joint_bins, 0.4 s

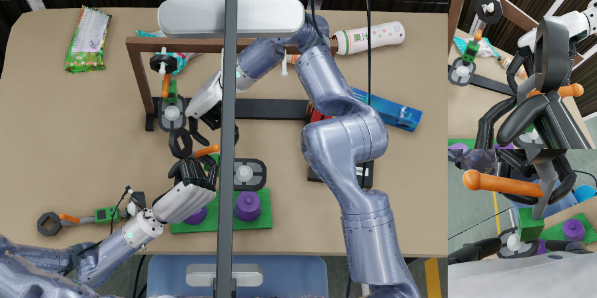R joints 116 -72 -22 -36 -155 76 128, 346 13 283, -70 -19 -69, 22 86 -46, 52, tips -13 86 138, -25 124 153, -27 73 96, -43 81 86, -57 79 69. L joints -26 -95 -9 -96 129 79 98, 313 53 297, 87 -33 -35, -8 -82 57, 12, tips 17 89 116, 43 99 139, 37 72 86, 53 78 76, 67 77 62. Camera -72 0 1278, 38 0 -93, 1 -100 0

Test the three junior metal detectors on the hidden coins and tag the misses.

128 128 128 128 128 128 128 143 128 128 128 128 128 128 128 128 128 128 128 128 128 128 128 121 123 124 138 132 124 137 0 128 128 128 128 128 128 128 128 128 128 128 128 128 128 128
